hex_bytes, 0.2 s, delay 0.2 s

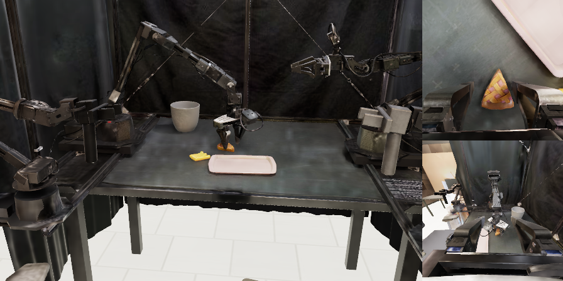R 281 215 1322, -99 1 16, 16 3 99, 63. L 75 506 1364, 3 100 0, -73 2 -68, 57. Camera 532, 0 34 94, 100 0 0

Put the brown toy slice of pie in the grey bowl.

8008008008008008000007FD8038107F07EE8141BD
